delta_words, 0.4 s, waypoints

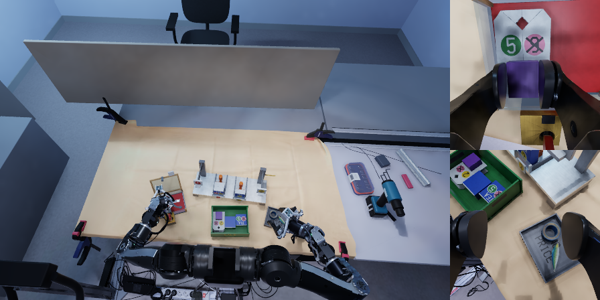R 235 1089 376, -60 52 60, 71 0 70, 75. L -293 1222 469, -11 93 34, 96 1 27, 31. Camera 1255, 1 83 55, 100 -1 0

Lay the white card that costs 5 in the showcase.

R left 1 down 1 near 1 tipaway 0 open 1 L right 1 down 1 near 1 tipaway 1 open 11
